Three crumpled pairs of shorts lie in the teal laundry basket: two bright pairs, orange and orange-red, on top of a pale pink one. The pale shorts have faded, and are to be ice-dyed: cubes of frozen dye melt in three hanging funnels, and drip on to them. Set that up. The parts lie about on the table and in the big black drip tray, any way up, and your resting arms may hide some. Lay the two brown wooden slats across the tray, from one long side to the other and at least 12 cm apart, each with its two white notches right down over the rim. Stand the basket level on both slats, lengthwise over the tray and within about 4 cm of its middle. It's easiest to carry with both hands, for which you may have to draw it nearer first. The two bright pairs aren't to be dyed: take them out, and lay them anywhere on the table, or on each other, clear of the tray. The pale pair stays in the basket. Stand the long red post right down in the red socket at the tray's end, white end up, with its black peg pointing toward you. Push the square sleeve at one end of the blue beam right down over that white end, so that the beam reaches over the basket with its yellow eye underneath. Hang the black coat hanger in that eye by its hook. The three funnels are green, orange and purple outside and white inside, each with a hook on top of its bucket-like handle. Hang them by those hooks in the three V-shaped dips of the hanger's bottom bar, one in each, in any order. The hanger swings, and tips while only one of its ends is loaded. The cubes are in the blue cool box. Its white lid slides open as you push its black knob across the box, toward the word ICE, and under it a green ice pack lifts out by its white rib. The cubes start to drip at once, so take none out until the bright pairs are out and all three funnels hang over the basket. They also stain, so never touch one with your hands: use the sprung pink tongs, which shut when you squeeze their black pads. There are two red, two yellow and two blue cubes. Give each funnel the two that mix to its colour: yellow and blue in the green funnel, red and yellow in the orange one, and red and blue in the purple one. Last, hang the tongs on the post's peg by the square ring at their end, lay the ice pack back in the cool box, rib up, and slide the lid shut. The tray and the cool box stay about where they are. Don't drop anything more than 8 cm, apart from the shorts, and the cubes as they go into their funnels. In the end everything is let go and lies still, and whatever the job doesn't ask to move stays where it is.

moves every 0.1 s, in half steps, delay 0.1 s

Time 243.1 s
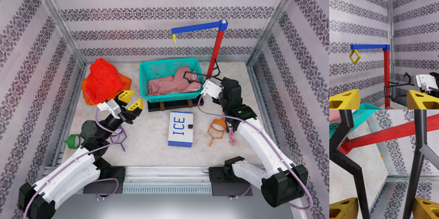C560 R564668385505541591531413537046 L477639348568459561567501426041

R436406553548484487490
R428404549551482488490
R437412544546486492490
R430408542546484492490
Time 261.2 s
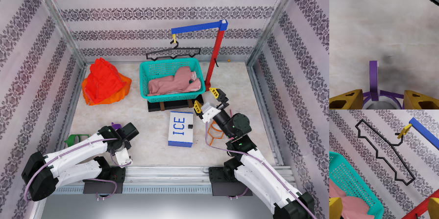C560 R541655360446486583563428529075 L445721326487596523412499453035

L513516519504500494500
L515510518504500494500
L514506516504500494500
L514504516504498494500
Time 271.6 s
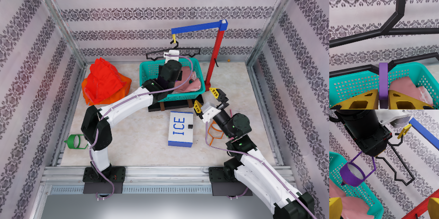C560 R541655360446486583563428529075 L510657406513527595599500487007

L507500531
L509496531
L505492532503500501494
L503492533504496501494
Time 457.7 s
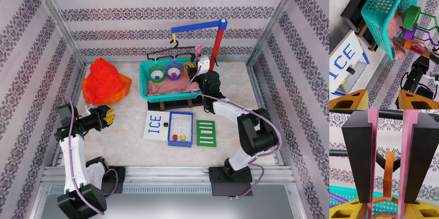C560 R537665416471500596596499529031 L445679351568539562507413548026

R503504501
R502504499
R502504499
hold
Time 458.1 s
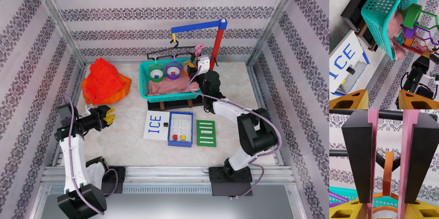C560 R537665416471500596596499529031 L445679351568539562507413548026

hold
hold
hold
hold
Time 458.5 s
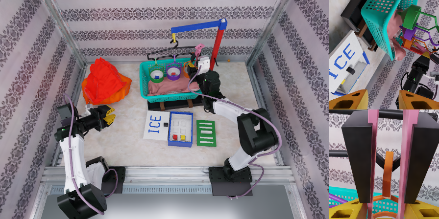C560 R537665416472500596596499528031 L445679351568539562507413548026

hold
hold
hold
hold
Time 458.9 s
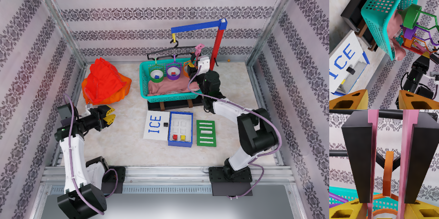C560 R537665416472500596596499528031 L445679351568539562507413548026

hold
hold
hold
hold
hold
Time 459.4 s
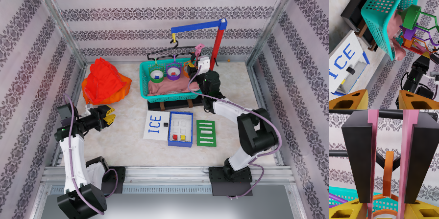C560 R537665416472500596596499528031 L445679351568539562507413548026

hold
hold
hold
hold
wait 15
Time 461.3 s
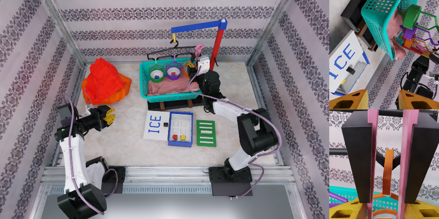C560 R537665416472500596596499528031 L445679351568539562507413548026

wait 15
R500500500499500498510
R500500500499500498510
R498500501499500498506
hold
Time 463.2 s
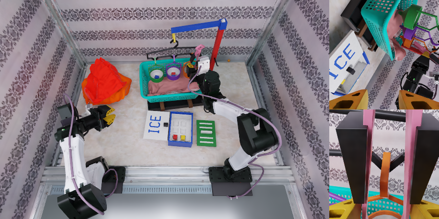C560 R537665416472500596596499528041 L445679351568539562507413548026

hold
hold
hold
hold
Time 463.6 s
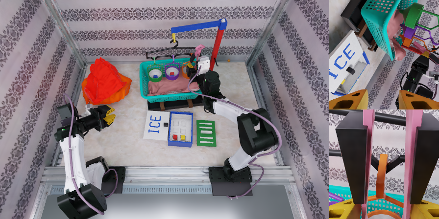C560 R537666416472501596596499528041 L445679351568539562507413548026

R505496485496500499500
R509494471492500496500
R521482457491504499500
R529468445492508501500
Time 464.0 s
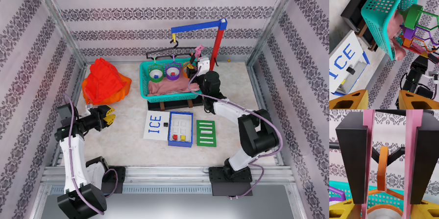C560 R538666413472505596596499528041 L445679351568539562507413548026

R522466437491518503500
R511476430486528503500
R478500433482526502500
R457522439477524502500
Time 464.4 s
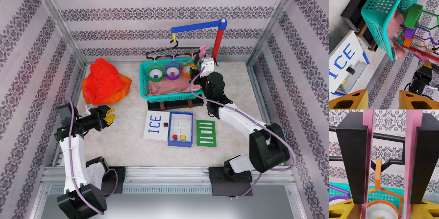C560 R540659405479506598598500521041 L445679351568539562507413548026

R457532452478524499500
R461530450480524498500
R463518450483526500500
R462512448485526501500
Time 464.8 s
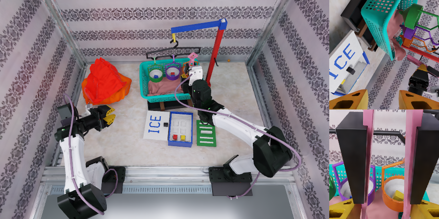C560 R529665395485518597599498515041 L445679351568539562507413548026

R467510442488524502500
R473520435487524500500
R478528431486524496500
R490516455490522497500
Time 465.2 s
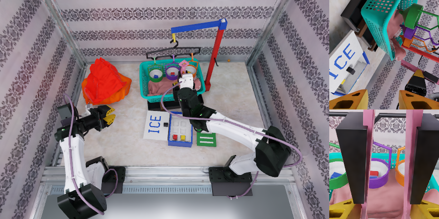C560 R521667384491524597600498510041 L445679351568539562507413548026

R498514452494520500500
R499520443494520500500
R493528426492520501500
R490534419492516501500
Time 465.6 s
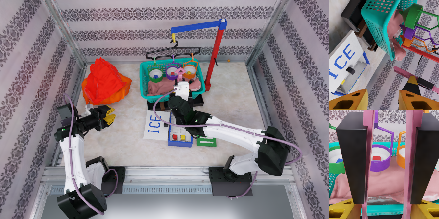C560 R518670375496528596600497505041 L445679351568539562507413548026

R500536422494516500500
R508534438496516499500
R517540441496516499500
R525546440493516498500
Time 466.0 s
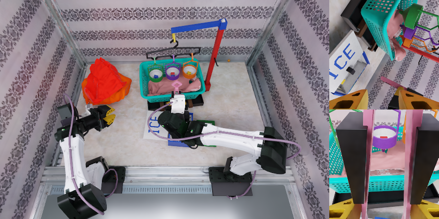C560 R515675362497532595600499503041 L445679351568539562507413548026

R536542440492516496500
R543538442490516495500
R556524448489518493500
R562512453492520494500
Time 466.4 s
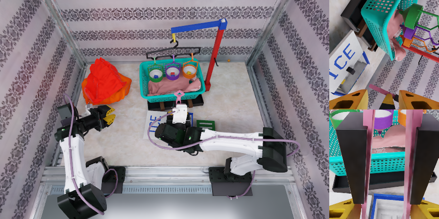C560 R518682352500539592600501499041 L445679351568539562507413548026

R557518463494518494500
R552528473497516492500
R545534482499512492500
R538534487500510489500
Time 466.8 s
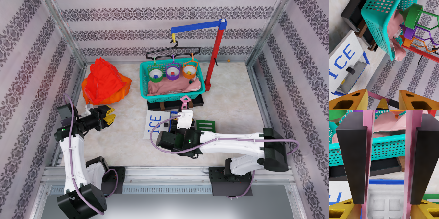C560 R522684347505543590600505492041 L445679351568539562507413548026

R530538489502506487500
R523534494502504487500
R520534495503502484500
R516532497504502486500
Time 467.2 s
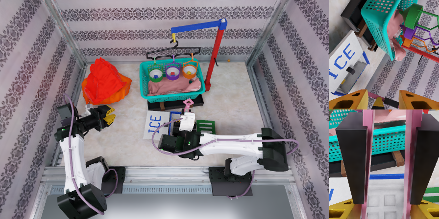C560 R525689346507544589599504490041 L445679351568539562507413548026

R512530498504502488500
R508528497505502490500
R508528497505502490500
R508522497504502492500
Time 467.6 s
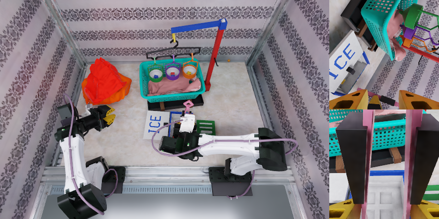C560 R525691346508544589600502490041 L445679351568539562507413548026

R510516499506502492500
R508510499506500492500
R510510499505500490500
R510508499505500490500
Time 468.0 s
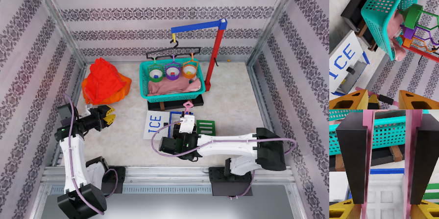C560 R525693346508544589599503490041 L445679351568539562507413548026

R510506499505502490500
R510504499505502490500
R508502499504502492500
R508498499502500495500
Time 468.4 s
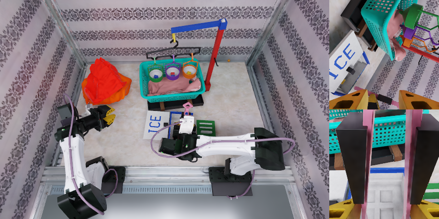C560 R525694346508544590599502490041 L445679351568539562507413548026

R508498499
R508500499
R506498500
R504498499
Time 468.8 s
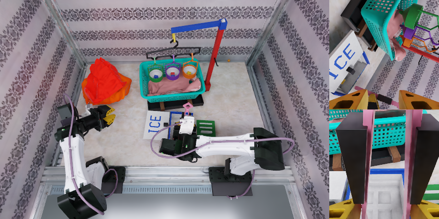C560 R526694346509542590599500490041 L445679351568539562507413548026

hold
hold
hold
hold
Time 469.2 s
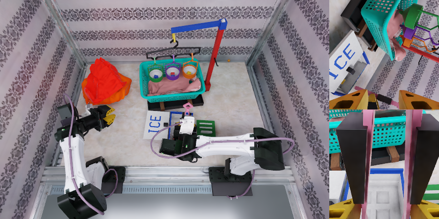C560 R526694346510543590599499490041 L445679351568539562507413548026

R498508501
R496520499
R496530499
R491536499
R487540500
R485542499
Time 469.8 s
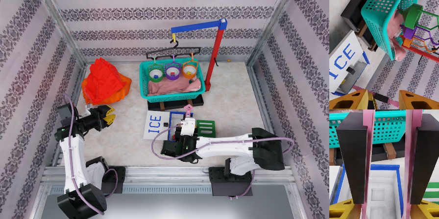C560 R528698345511543590599496490041 L445679351568539562507413548026

R483544500500502506500
R483542500500502506500
R484542502501502508500
R485542501500502511500
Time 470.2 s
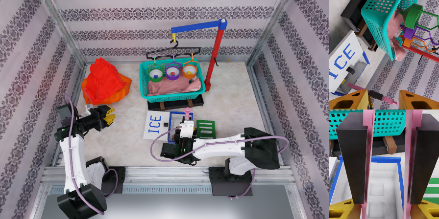C560 R528704345511543590599494490041 L445679351568539562507413548026

R485542501500502511500
R483538500500502511500
R483534500500500511500
R485526501500500511500
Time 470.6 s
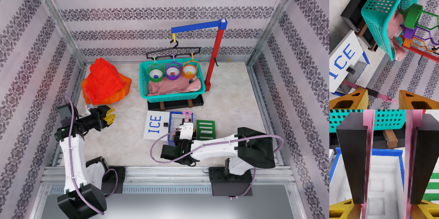C560 R528708345511543590599494490041 L445679351568539562507413548026

R485524501499502509500
R485526501499502509500
R485530501498502507500
R487530500499500509500
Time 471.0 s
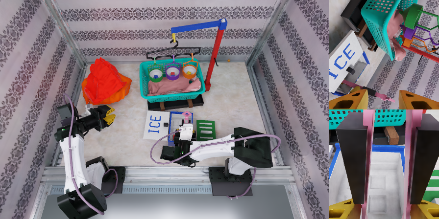C560 R527711345511543590599495490041 L445679351568539562507413548026

R487524500498500507500
R489520500498500507500
R487514500498500507500
R487514500498500507500
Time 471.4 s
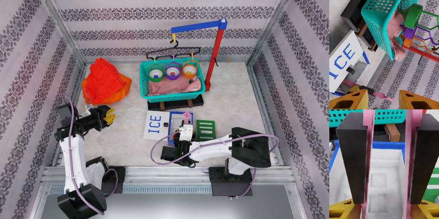C560 R527712345511543590599496490041 L445679351568539562507413548026

R489514500
R489514500
R491514499
R493510498
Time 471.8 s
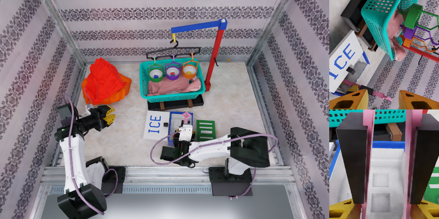C560 R526713345510543590599497490041 L445679351568539562507413548026

R497506499
R499504498
hold
hold
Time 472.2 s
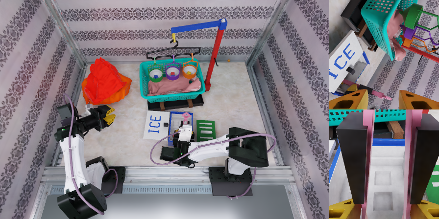C560 R526714345510543590599498490041 L445679351568539562507413548026

hold
hold
hold
R500498500502500499487
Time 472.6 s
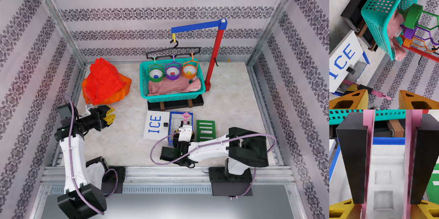C560 R526714345510544589599499490041 L445679351568539562507413548026

R500498500502500499487
R498498501502500499492
hold
hold
